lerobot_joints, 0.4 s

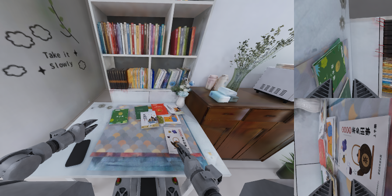R joints -142 5 2 -142 87 -10 -1, 185 -197 78, 93 9 -36, -36 -3 -93, 27. L joints 102 5 -45 -127 -129 41 41, 316 385 150, 91 -17 -37, 37 -7 93, 30. Base. Camera -120 24 609, 87 -2 -49, -1 -100 2
{"right_j1.pos": -142.0, "right_j2.pos": 4.7, "right_j3.pos": 2.3, "right_j4.pos": -141.9, "right_j5.pos": 87.3, "right_j6.pos": -10.4, "right_j7.pos": -0.6, "right_grip.pos": 23, "left_j1.pos": 101.9, "left_j2.pos": 4.9, "left_j3.pos": -44.9, "left_j4.pos": -127.2, "left_j5.pos": -129.0, "left_j6.pos": 40.8, "left_j7.pos": 41.3, "left_grip.pos": 25, "forward.pos": 0.0, "left.pos": 0.0, "turn_left.pos": 0.0}

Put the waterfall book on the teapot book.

{"right_j1.pos": -134.0, "right_j2.pos": 3.8, "right_j3.pos": -2.9, "right_j4.pos": -140.5, "right_j5.pos": 83.7, "right_j6.pos": -8.5, "right_j7.pos": -7.7, "right_grip.pos": 24, "left_j1.pos": 101.9, "left_j2.pos": 4.9, "left_j3.pos": -44.9, "left_j4.pos": -127.2, "left_j5.pos": -129.0, "left_j6.pos": 40.8, "left_j7.pos": 41.3, "left_grip.pos": 25, "forward.pos": -0.2, "left.pos": 0.1, "turn_left.pos": 0.0}
